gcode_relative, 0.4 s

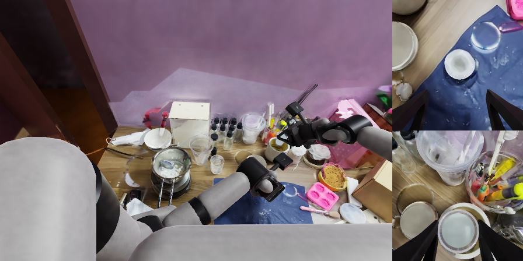R 570 -276 140, 55 40 -73, 57 -82 -1, 41. L 401 -188 68, 31 -46 -83, -84 -55 -1, 63. Base. Camera 63 59 685, 70 0 -71, -1 -100 -1

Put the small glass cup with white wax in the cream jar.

T1 G91 G1 X3.1 Y-1.3 Z4.1 A-0.2 B-0.4 C0.0 S0.0
T2 G91 G1 X-0.1 Y-3.2 Z2.5 A-0.5 B0.4 C-0.2 S64.4
